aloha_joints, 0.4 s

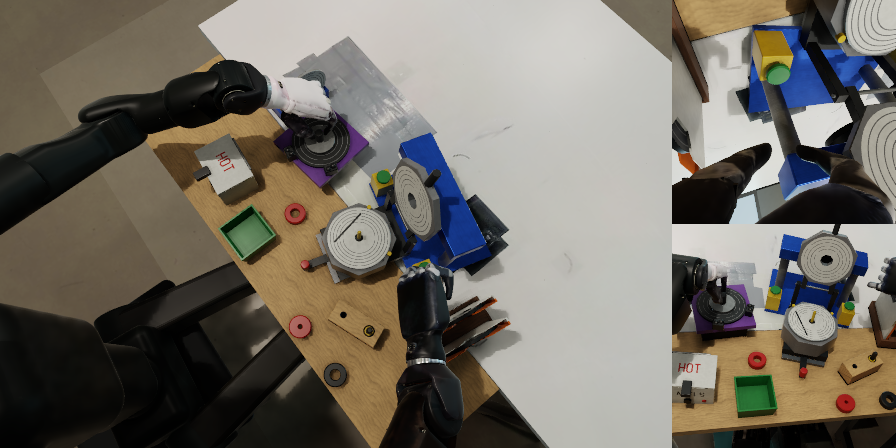R joints -83 -50 103 24 -50 -6 -34, 588 -162 164, 56 24 -79, -2 96 28, 17, tips -19 87 180, -20 125 190, -27 87 128, -44 92 126, -64 97 121. L joints -55 32 -28 22 39 14 -51, 581 193 90, -5 -25 -97, 98 -19 -1, 18, tips -2 105 163, -4 149 168, 13 111 115, 30 104 112, 46 110 111. Camera 399 -187 917, 13 24 -96, 85 -52 -1
[-0.960, 0.555, -0.490, 0.376, 0.679, 0.251, -0.886, 0.19, -0.002, 0.105, 0.163, -0.004, 0.149, 0.168, 0.013, 0.111, 0.115, 0.030, 0.104, 0.112, 0.046, 0.110, 0.111, -1.449, -0.866, 1.790, 0.421, -0.871, -0.112, -0.593, 0.16, -0.019, 0.087, 0.180, -0.020, 0.125, 0.190, -0.027, 0.087, 0.128, -0.044, 0.092, 0.126, -0.064, 0.097, 0.121]

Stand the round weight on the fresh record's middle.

[-0.947, 0.537, -0.453, 0.386, 0.715, 0.222, -0.891, 0.00, -0.002, 0.105, 0.163, -0.004, 0.149, 0.168, 0.013, 0.111, 0.115, 0.030, 0.104, 0.112, 0.046, 0.110, 0.111, -1.495, -0.765, 1.780, 0.265, -0.829, 0.004, -0.346, 0.28, -0.019, 0.086, 0.181, -0.020, 0.126, 0.190, -0.027, 0.087, 0.128, -0.044, 0.092, 0.126, -0.064, 0.097, 0.121]
